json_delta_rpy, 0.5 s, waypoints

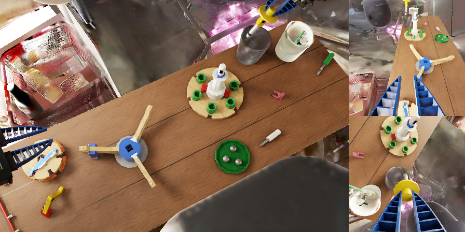R 453 -395 335, 13 36 -92, 77 55 33, 19. L 407 175 304, 8 -90 -44, -100 -8 -2, 24. Camera 131 19 878, 32 -16 -93, -45 -89 0

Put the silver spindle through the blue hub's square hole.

{"right": {"position": {"x": 0.4, "y": 0.0, "z": 0.7}, "rotation": {"roll": -0.1, "pitch": -0.2, "yaw": 0.0}, "grip": 0.00}, "left": {"position": {"x": -12.7, "y": -15.1, "z": 0.8}, "rotation": {"roll": -26.9, "pitch": 11.6, "yaw": 25.6}, "grip": 0.27}}
